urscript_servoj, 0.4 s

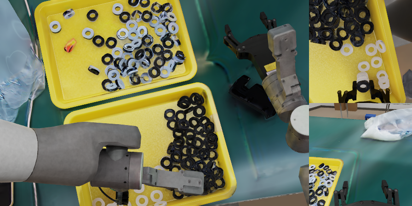R joints -19 11 2 -119 10 25 4, 465 -245 141, 95 11 -28, 12 -99 3, 70. L joints -108 16 132 -124 -81 50 -3, 220 66 43, 0 0 -100, -96 29 0, 26. Camera 122 27 1098, 23 -5 -97, -22 -97 0
servoj([-0.3399, 0.1947, 0.0276, -2.0817, 0.1696, 0.4426, 0.0701]) # right
rq_move(0) # right
servoj([-1.8789, 0.2836, 2.3074, -2.1632, -1.4131, 0.8776, -0.0511]) # left
rq_move(161) # left

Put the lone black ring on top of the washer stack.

servoj([-1.8723, 0.2796, 2.3100, -2.1569, -1.4105, 0.8752, -0.0497]) # left
rq_move(114) # left
